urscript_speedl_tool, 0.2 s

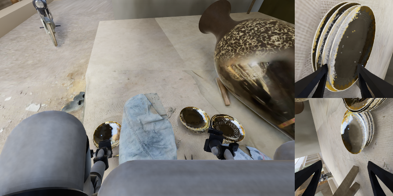R 349 682 367, 14 49 86, -9 87 -48, 78. L -265 830 377, -20 66 73, -12 -75 65, 49. Base. Camera 901, 0 72 69, 100 0 0

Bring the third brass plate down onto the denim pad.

speedl(in_tool([0.000, 0.000, 0.000, 0.00, 0.00, 0.00]), a=5) # right
rq_move(31) # right
speedl(in_tool([-0.006, 0.000, 0.000, 0.00, -0.02, 0.01]), a=5) # left
rq_move(111) # left
set_base([0.000, 0.000, 0.00])
